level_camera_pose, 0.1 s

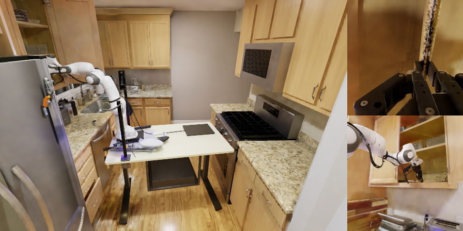R -1325 361 1660, -60 79 10, -79 -58 -19, 16. Camera 893, 0 38 92, 100 0 0
R169590665440579510421442481016

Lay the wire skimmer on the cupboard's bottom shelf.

R167591664440579510421442481000
